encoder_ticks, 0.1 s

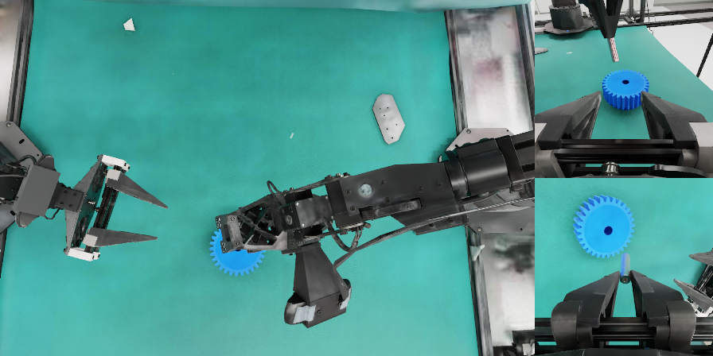R joints 12 7 13 0 43 -90, -103 -7 153, -9 45 -89, -21 86 46, 11. L joints -16 1 75 -1 -68 0, -87 140 125, -25 -96 -14, -97 25 0, 44. Camera -127 -8 691, 18 -5 -98, 0 -100 5
2190,2126,2194,2043,2533,1025,11,1871,2056,2905,2041,1272,2050,44

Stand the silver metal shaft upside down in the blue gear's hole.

2211,2212,2081,2047,2674,1028,0,1872,2059,2912,2042,1268,2052,45
